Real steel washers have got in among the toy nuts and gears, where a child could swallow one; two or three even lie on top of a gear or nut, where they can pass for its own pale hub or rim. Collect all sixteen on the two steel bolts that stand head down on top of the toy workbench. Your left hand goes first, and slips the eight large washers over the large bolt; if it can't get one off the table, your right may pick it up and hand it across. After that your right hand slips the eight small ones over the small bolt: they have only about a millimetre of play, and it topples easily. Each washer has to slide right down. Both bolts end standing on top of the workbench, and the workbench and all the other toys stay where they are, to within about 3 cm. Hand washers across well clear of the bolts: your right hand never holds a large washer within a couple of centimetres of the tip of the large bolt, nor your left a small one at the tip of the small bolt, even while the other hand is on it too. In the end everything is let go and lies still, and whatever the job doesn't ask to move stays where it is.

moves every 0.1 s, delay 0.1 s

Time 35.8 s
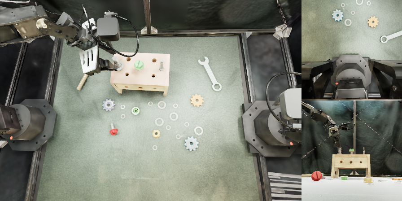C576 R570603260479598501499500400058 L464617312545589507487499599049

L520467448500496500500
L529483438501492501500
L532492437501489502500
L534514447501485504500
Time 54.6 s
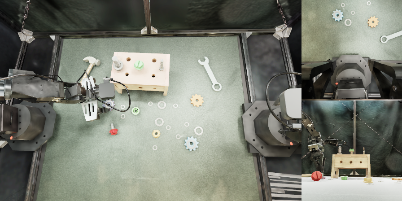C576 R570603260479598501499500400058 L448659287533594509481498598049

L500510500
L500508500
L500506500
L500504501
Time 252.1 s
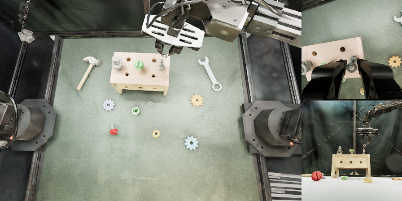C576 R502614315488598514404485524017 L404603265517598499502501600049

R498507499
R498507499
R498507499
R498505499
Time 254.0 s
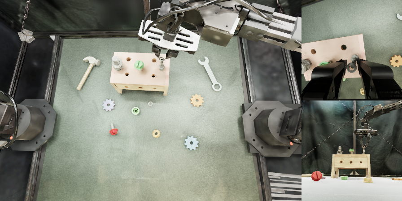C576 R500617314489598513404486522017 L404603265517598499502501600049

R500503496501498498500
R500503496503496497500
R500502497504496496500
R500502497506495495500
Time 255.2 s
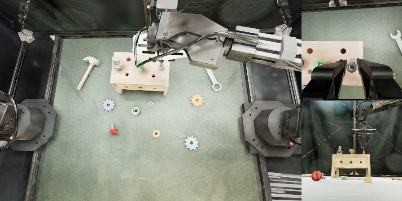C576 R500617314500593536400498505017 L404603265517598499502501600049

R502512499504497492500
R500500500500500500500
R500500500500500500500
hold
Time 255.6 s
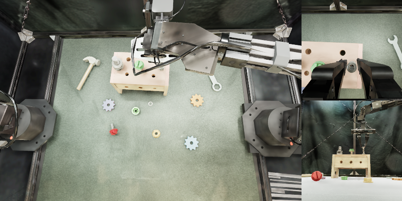C576 R499617314502592540400501503017 L404603265517598499502501600049

R502502501
R502501501
R502502501
R502502501
R502502501
R502502501
R502501501
R502498502
R503495502
R504494502495503503500
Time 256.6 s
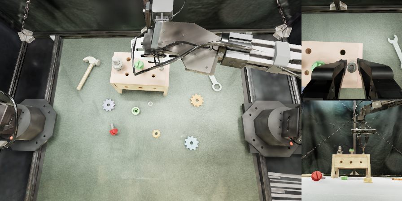C576 R500617314503592540400502503017 L404603265517598499502501600049

R504493502491506507500
R505492505486510511500
R506489506483513514500
R505488505485511513500
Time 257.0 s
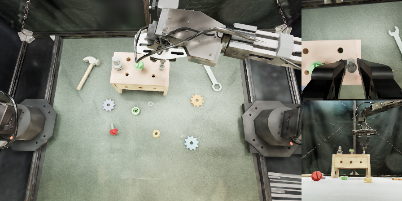C576 R501618314500596528401497511017 L404603265517598499502501600049

R504488503488509512500
R502490501492506509500
R503492500494504506500
R502493499497502504500
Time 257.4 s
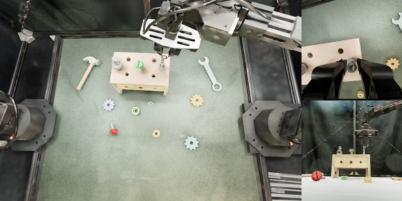C576 R502617316492599515403489523017 L404603265517598499502501600049

R502494499499501503500
R502493500
R502494501
R501493501
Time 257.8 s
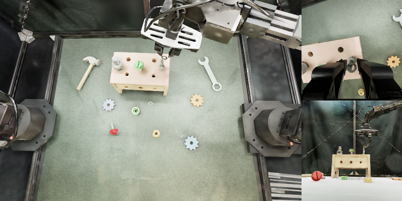C576 R502617315491599513404488524017 L404603265517598499502501600049

R501493501
R502495501
R501498500
hold
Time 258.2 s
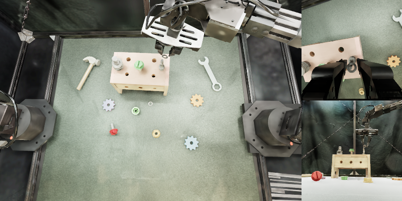C576 R503615315489599513404486524017 L404603265517598499502501600049

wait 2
R499501500
R497503500
R497505499
R496506499
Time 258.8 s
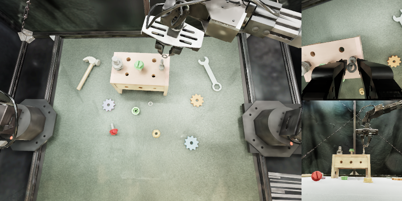C576 R502615315489598513404486524017 L404603265517598499502501600049

R497505499
R498505498
R498505499
R498505499
R498505499
R499504500
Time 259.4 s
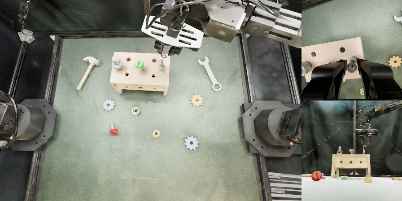C576 R502615316489598513404485524017 L404603265517598499502501600049

R499502499
hold
hold
hold
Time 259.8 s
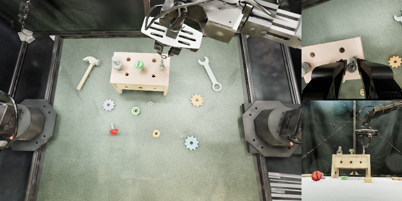C576 R502616316489599513404486525017 L404603265517598499502501600049

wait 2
R498501499500499500500
R497502498
R497502498500498500500
R496501498
R496500497
R496499497
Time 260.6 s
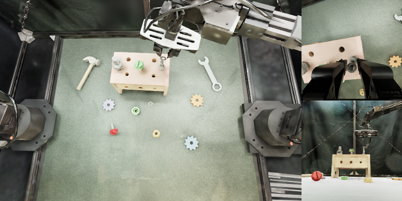C576 R501618315490599513404487524017 L404603265517598499502501600049

R497499497
R497500498500498501500
R497500498
R497500498
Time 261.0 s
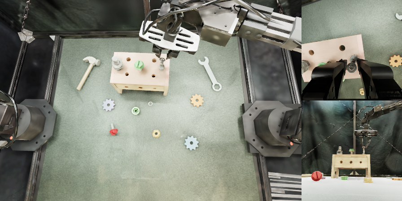C576 R501618314489599513404487523017 L404603265517598499502501600049

R498500497501498500500
R498501497501497499500
R498501498503496498500
R499501499505496497500
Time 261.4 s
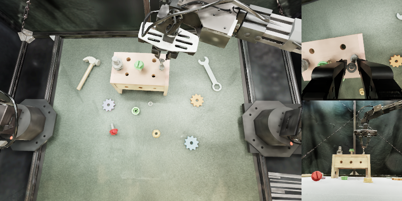C576 R500618313490599514403487521017 L404603265517598499502501600049

R499500499507495496500
R499499499508494495500
R499500499510493494500
R499500500510493493500
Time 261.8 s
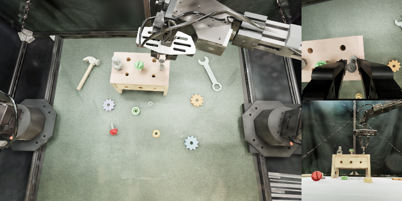C576 R500618313494598521402491515017 L404603265517598499502501600049

R499501500510493493500
R500502501510494493500
R500503501509495493500
R500503501507495493500
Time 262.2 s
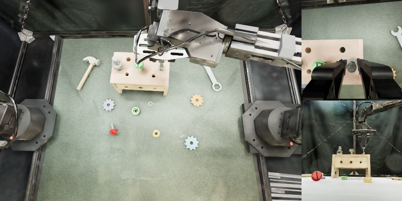C576 R500619313500594533400498506017 L404603265517598499502501600049

R501505502506496494500
R501505503506497494500
R500505502505497495500
R500507501503498495500
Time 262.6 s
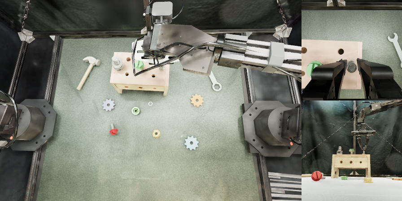C576 R500621314505592539400504503017 L404603265517598499502501600049

R500506501502498496500
R501506502502499497500
R500506501502499497500
R500506500502498497500
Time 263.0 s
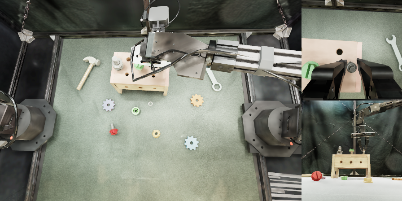C576 R500623314509591541400509502017 L404603265517598499502501600049

R500504501501499497500
hold
hold
R499498501
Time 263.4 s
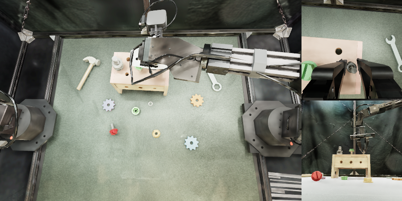C576 R500626314511590541401512501017 L404603265517598499502501600049

R499497501
R499498501
hold
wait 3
R500499500500500500515
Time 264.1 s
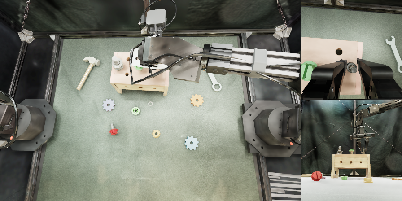C576 R500625314511590542401512501017 L404603265517598499502501600049

R500499500500500500515
R500500500500500500511
hold
hold
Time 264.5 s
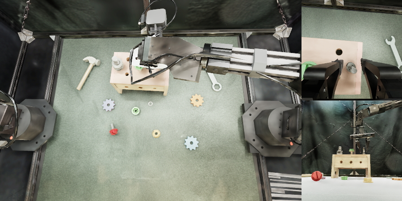C576 R500625314511590542401512501031 L404603265517598499502501600049

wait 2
R500492497
R500484495
R496473480
R493466467
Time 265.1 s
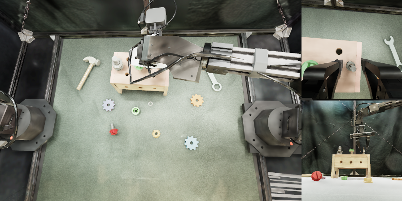C576 R500622313512590542401513501031 L404603265517598499502501600049

R488479447503501503500
R485493435505503505500
R483512433508504506500
R484528438509505505500
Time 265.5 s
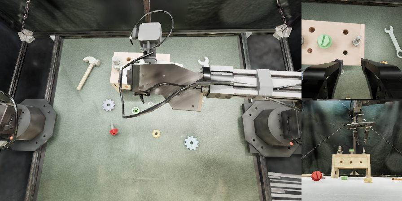C576 R495617295509589545400508504031 L404603265517598499502501600049

R482549457510506504500
R480562472510506503500
R482564488508505502500
R485561497507504502500
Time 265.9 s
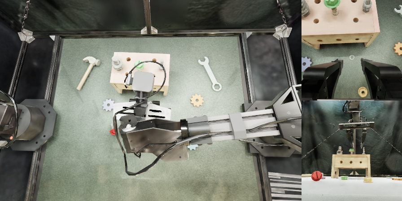C576 R487632280506583555401500512031 L404603265517598499502501600049

R490548501505502501500
R493536500
R496524501
R498517501
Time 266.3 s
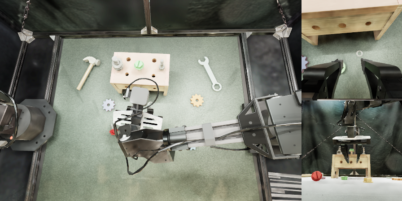C576 R482648279506581559401498514031 L404603265517598499502501600049

R499509501
R500503501
hold
hold
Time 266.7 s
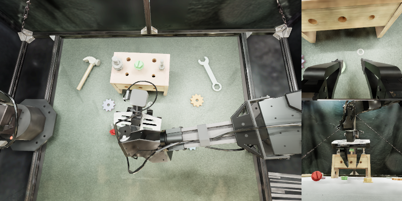C576 R482651279507580559401498514031 L404603265517598499502501600049

hold
R505503507
R510506512
R518511522
R523511530
R521512530
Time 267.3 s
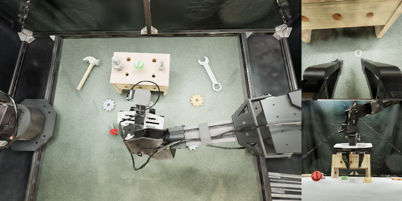C576 R486656283506580559401499512031 L404603265517598499502501600049

R518513524
R512512514
R507509507
R505508504
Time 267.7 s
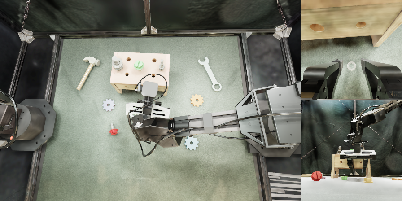C576 R489660288506580559401498513031 L404603265517598499502501600049

R505508504
R505509503
R506510503
R507509503
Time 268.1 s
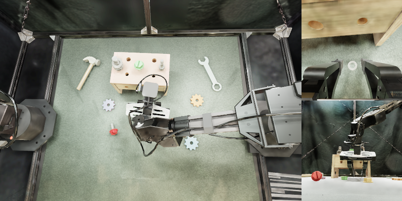C576 R489661288505580559401496513031 L404603265517598499502501600049

R507508504
R506506504
R506505504
R506504504
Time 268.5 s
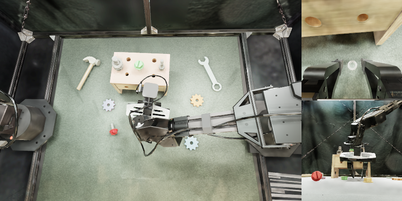C576 R489663288505580559401496513031 L404603265517598499502501600049

R506503504
R506503504
R505503503
R503502502
R502501502
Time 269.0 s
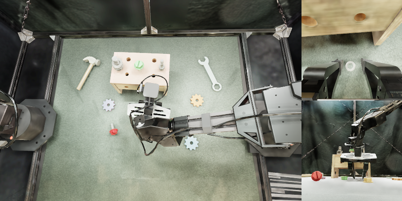C576 R490663289506580559401497514031 L404603265517598499502501600049

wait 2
R502501501
hold
R499498498
R497494497
R497495497
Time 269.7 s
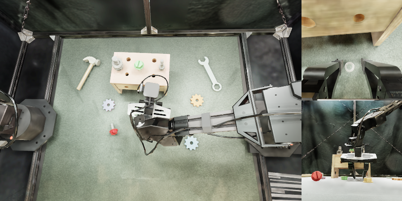C576 R490663289507580559401498514031 L404603265517598499502501600049

R495495497
R495496497
R494496497
R494498497
R494498497
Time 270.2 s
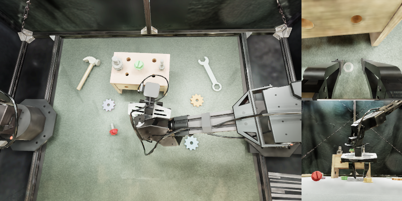C576 R491663289508580559401499515031 L404603265517598499502501600049

R496500497
R496501497
R496502497
R496501498
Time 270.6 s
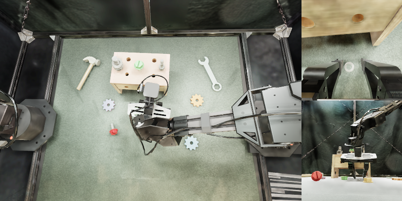C576 R490663289508580559401499515031 L404603265517598499502501600049

R497501498
R497501498
R497501498
R497501498
R497500498
R497500498
R498501498
R498501498
hold
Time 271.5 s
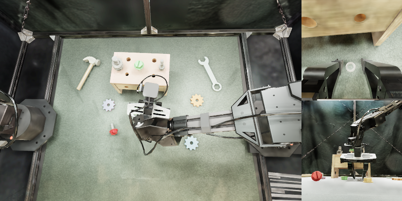C576 R490663289507580559401498515031 L404603265517598499502501600049

hold
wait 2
R500500499499500500479
R501501499499500500479
R502501499500500499487
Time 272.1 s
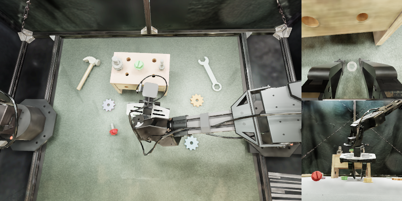C576 R489663289506580559401497514018 L404603265517598499502501600049

R502501500500500499493
R502501500500500499493
R502501500500500499493
R502501500
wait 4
R501495500
R501489500
R501476499
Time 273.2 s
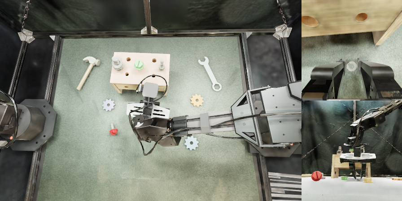C576 R490663289507580559401499514018 L404603265517598499502501600049

R500463499499500502490
R500440498495501506490
R500423498492501508490
R504415500488503510490
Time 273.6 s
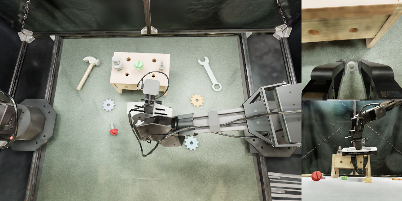C576 R492653287509583556401501514018 L404603265517598499502501600049

R506413501486504511490
R508412503484504513490
R509412502484504513490
R511421519484504512490
